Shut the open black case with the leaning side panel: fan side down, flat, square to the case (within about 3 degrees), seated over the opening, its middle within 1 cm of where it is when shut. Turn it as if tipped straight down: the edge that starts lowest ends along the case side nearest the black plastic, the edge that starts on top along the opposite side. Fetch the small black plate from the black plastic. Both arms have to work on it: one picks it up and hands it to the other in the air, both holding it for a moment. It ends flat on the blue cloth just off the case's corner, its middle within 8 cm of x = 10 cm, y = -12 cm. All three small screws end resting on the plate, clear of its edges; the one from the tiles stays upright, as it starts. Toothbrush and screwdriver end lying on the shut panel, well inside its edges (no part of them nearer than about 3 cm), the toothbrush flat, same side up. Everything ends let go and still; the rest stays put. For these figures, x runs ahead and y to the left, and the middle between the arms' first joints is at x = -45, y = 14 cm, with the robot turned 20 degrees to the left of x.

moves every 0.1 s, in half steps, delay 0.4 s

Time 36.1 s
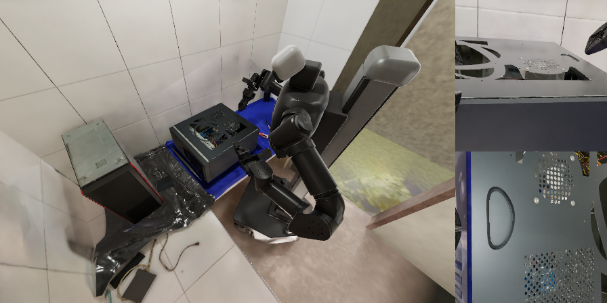C550 R525688511452577457434501575000e628655502 L512680417468534589523593473025e581633293

R485496490
R484492492
R483492489
R483492489
R480492486
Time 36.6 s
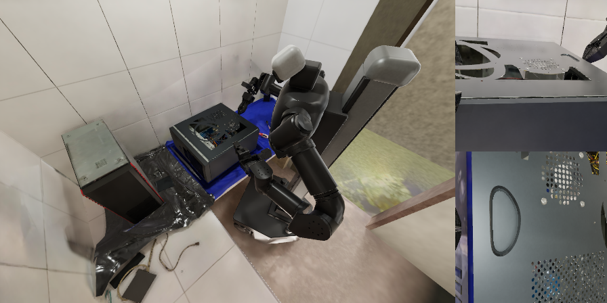C550 R523692508452577457435502576000e629654502 L512680417468534589523593473025e581633293

R487492491e496494509
R490490493e498494508
R499490497
R506490505
R514490512
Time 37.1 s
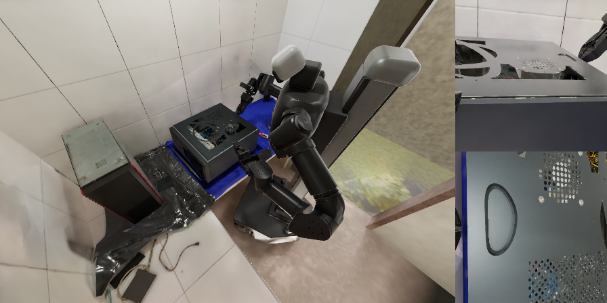C550 R521693507452577458435502576000e628654502 L512680417468534589523593473024e581633293

R517494520
R511494514
R503494508
R499494502
R497494501
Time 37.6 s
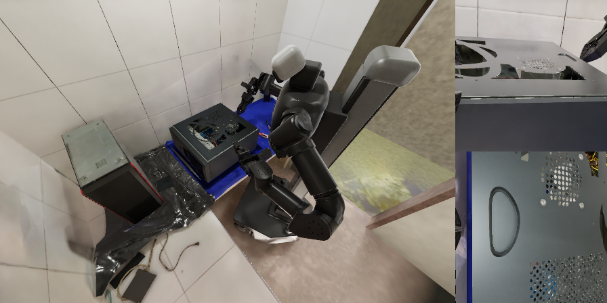C550 R523692509452576457434501575000e629653503 L512680417468534589523593473024e581633293

R496494503
R496494503
R497494501
R500496500
hold
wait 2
